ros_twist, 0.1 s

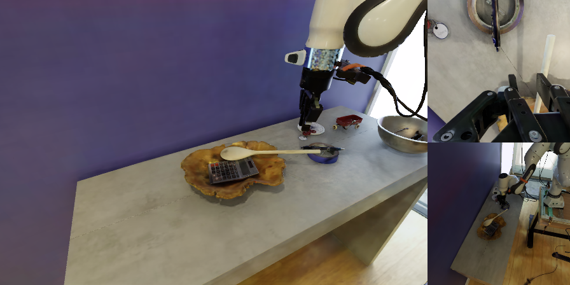R 499 239 136, 2 0 -100, -80 59 -1, 30. Camera 146 739 442, 74 -39 -54, -49 -87 -4

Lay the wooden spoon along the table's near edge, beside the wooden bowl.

twist: {linear: {x: 0.043, y: 0.136, z: 0.008}, angular: {x: 0.01, y: 0.00, z: -0.04}}
gripper: {position: 0.030}
